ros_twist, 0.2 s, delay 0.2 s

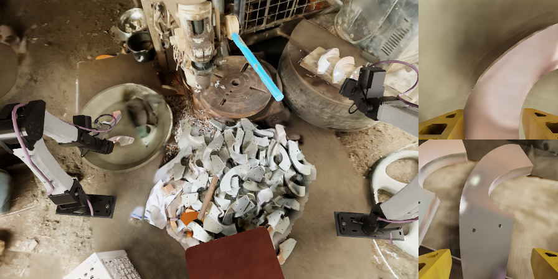R 493 -489 257, 75 -29 -60, -34 -94 3, 57. L 276 550 35, 26 0 -96, -16 -99 -4, 39. Camera -81 0 1021, 39 7 -92, 7 -100 -4

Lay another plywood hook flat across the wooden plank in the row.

right_twist: {linear: {x: -0.174, y: 0.206, z: 0.091}, angular: {x: 0.69, y: 0.11, z: 0.22}}
right_gripper: {position: 0.057}
left_twist: {linear: {x: -0.004, y: -0.041, z: 0.148}, angular: {x: -0.08, y: -0.11, z: -0.04}}
left_gripper: {position: 0.000}
